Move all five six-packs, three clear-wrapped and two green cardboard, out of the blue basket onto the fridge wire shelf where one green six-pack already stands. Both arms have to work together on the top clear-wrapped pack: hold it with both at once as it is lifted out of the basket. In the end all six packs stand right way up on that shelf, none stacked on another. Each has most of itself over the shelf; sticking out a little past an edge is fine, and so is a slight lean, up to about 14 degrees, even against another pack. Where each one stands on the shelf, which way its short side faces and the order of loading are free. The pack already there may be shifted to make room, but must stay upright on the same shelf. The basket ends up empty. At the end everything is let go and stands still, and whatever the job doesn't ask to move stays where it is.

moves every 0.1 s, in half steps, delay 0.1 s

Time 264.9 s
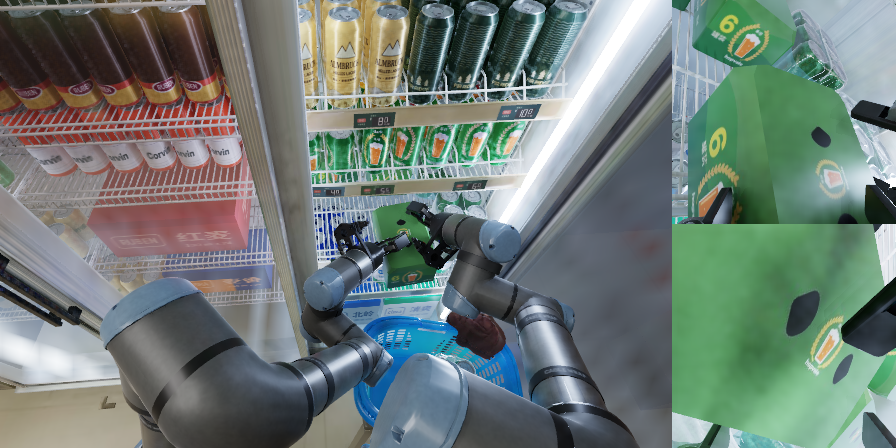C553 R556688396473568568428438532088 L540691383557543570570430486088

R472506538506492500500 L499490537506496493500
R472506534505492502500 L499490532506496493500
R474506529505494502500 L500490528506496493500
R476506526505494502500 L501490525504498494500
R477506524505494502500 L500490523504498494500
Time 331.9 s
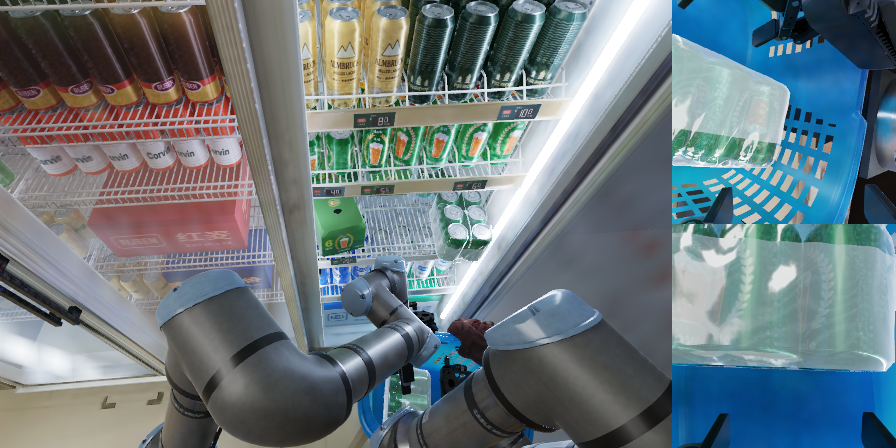C553 R576771300472596507511496599087 L543737300510569428513428432087

R537476508508486488500 L490516495503506503500
R538474509510484488500 L490518495503506503500
R540472511512482485500 L489518493503506503500
R536474510510484486500 L492516495501506504500
R536472510510482486500 L491518493501506504500
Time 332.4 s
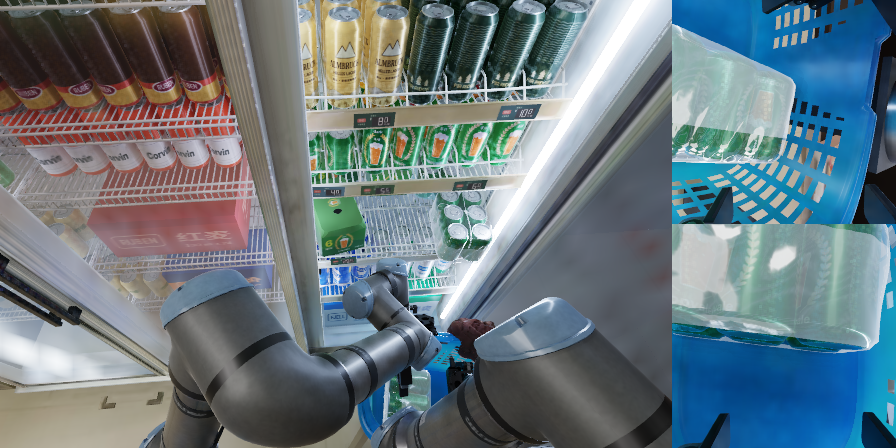C553 R582767302477597509503491600087 L541739299507570429512429431087

R536472512512480485500 L489518493501506504500
R537470514511480483500 L489520493504506505500
R537470514513478482500 L488520492504506505500
R532474512510482486500 L492516495503504503500
R529476510510482486500 L491516493504504505500
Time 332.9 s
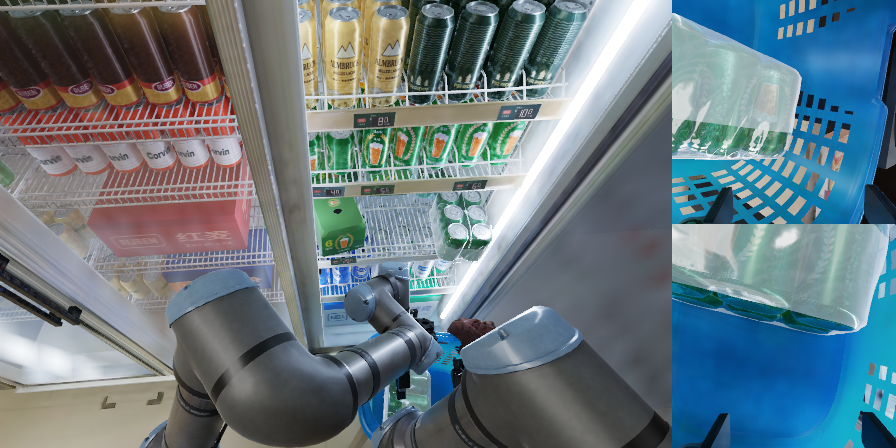C553 R587763304483598513492486599087 L540742298504571430512430430087

R527476509508484486500 L491516493
R527476509507484485500 L489516493502502506500
R525476510507484485500 L489518493
R525478510507484485500 L491516493501502504500
R520482508507486489500 L492514495
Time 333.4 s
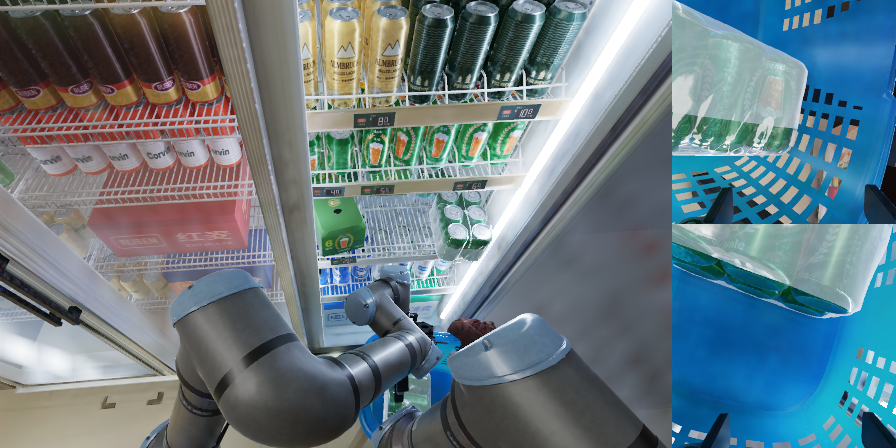C553 R591759305489598516482483597087 L539744297501572431512431429087

R518484508507488489500 L493512494501504504500
R515484507505488490500 L494512496
R515486507505488490500 L494512496
R515486505505490490500 L494512496503502503500
R513486506505490492500 L494510496
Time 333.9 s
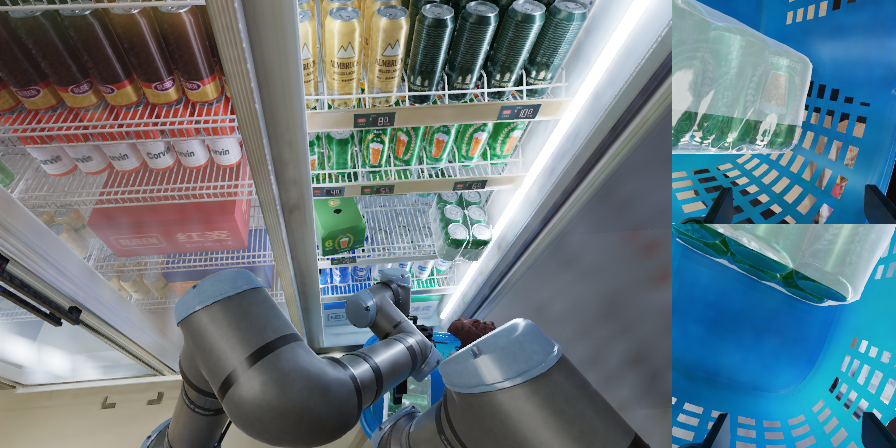C553 R594757307494598518475481595087 L538746297500572431512432428087

R512488504504490492500 L494510496
R512488504504492492500 L494508496501502504500
R510490505504492492500 L494506496
R510492505504494494500 L495506498
R508492504502494495500 L495506498
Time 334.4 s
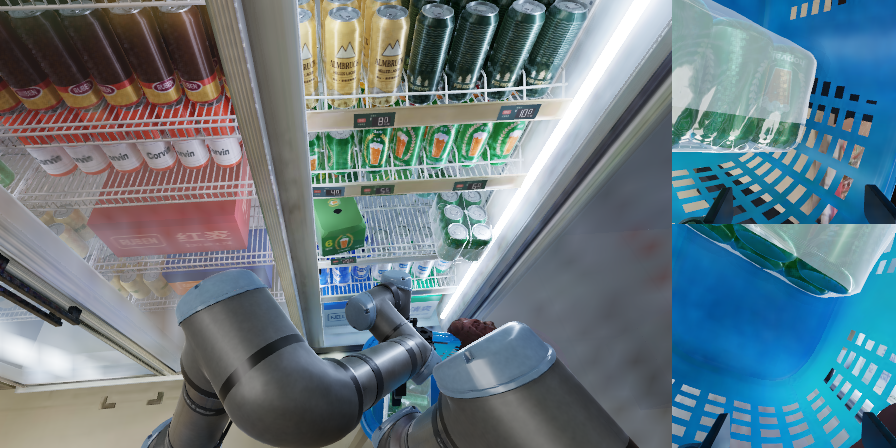C553 R596755307497598520469480593087 L537747296498573432513432427087

R508492504502494495500 L495506498
R507494502 L497506497
R507494502 L497504497503502501500
R505494502501496497500 L497504497
R507494502503496497500 L497504497
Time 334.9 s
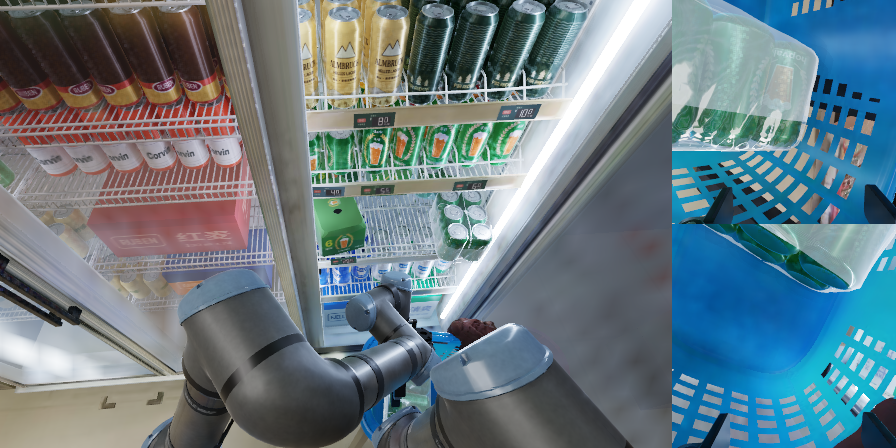C553 R597754308499598521466480592087 L537748296498573432513433427087

R507494502 L497504499
R507494502502496495500 L497502499
R507494502502496495500 L497502499
R505494502502496495500 L497502499501500502500
R505494502500496496500
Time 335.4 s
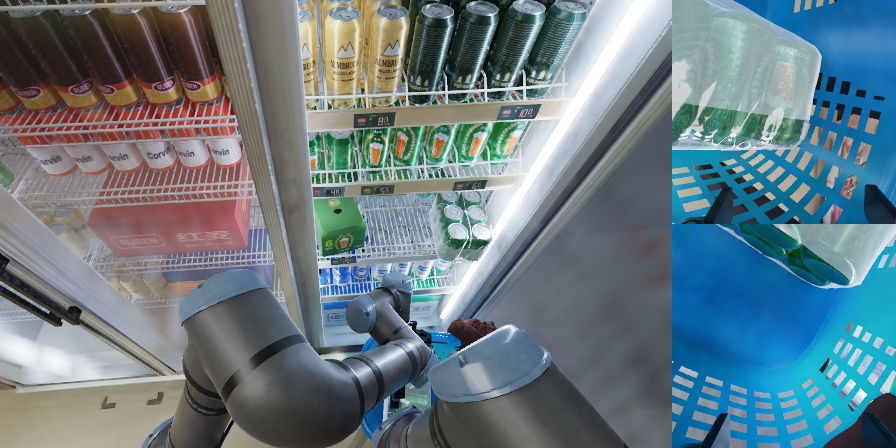C553 R597753308500597522464479591087 L536749295497574432513433427087

R505496502 L497502499
R504496500
R504498500
R504498500
hold
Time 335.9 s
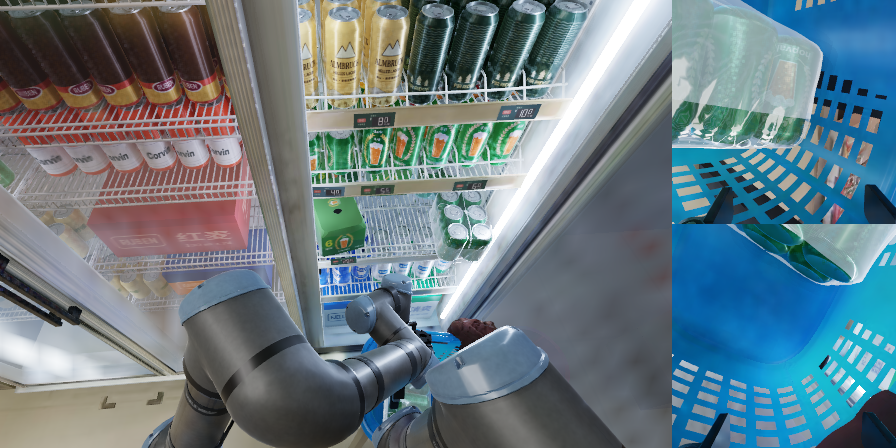C553 R598752308501597522462480590087 L536749295496574433513433427087

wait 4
R500488504499500496500 L503500503498498501500
R498478507498502494500 L507502506496496501500
R497470510495502493500 L509502507494494500500
R498464511495504491500 L510502509494492500500
R498460511495504491500 L510502509492490501500
R496456512494504489500 L512502508492490501500
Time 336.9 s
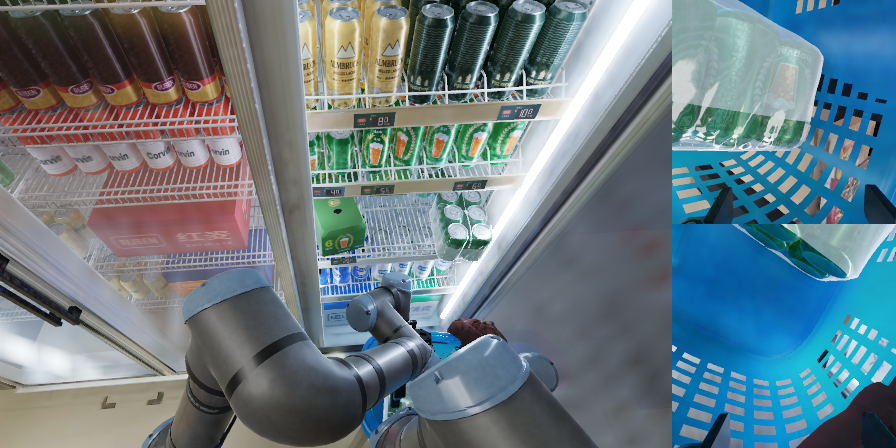C553 R598749309505598521462482591087 L537750296497572431515432428087

R496454512492504490500 L511502511492490501500
R496452512492504490500 L511502511491488499500
R495460510493504492500 L508502510494490500500
R495460510495504491500 L507502508494490500500
R493460511495504491500 L507500506494490502500
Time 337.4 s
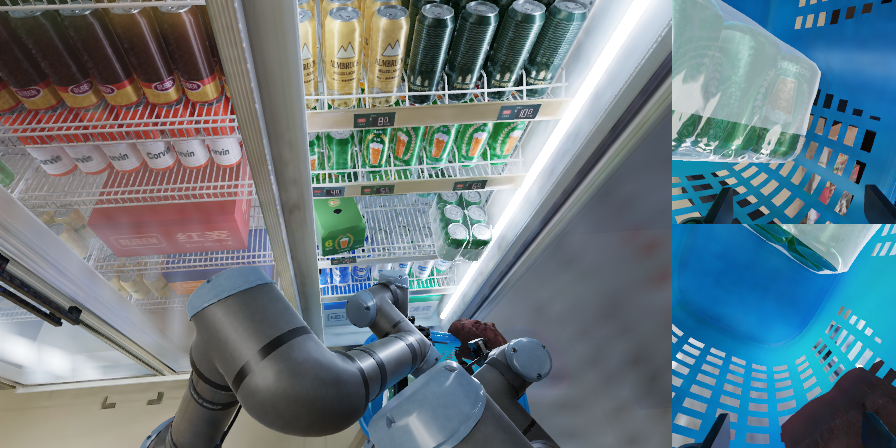C553 R598742311510598517463488592087 L538750297501569428518429432087

R492458512495506491500 L508500504494490502500
R489456511494506489500 L508498504494490502500
R489454511494506489500 L508498504494490502500
R491462510495504491500 L505498502497492503500
R492460507497504491500 L504498499498490505500
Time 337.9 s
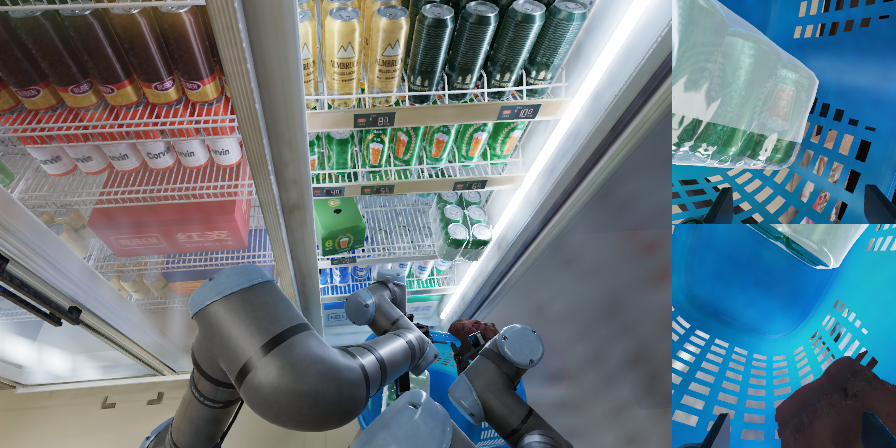C553 R597736313515598514465492594087 L539749297504567426522427435087

R493458505497504491500 L502500495498490507500
R493456503497504491500 L503500490499488509500
R492454501497504491500 L502500489499488509500
R492452501497504491500 L503500486502488510500
R494462500497504493500 L502498489501490508500
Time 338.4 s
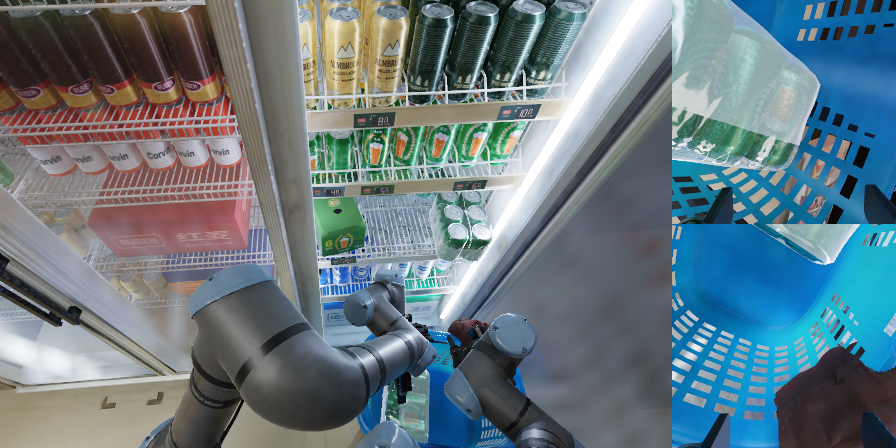C553 R596730313520597511467496594087 L540750296505567426529428437087

R497462497500502494500 L501504485502488510500
R497460493500502494500 L499508479503486514500
R498458490500502494500 L497514475504484518500
R500458489500502494500 L498516473504486518500
R500462487500502494500 L497522474506486517500
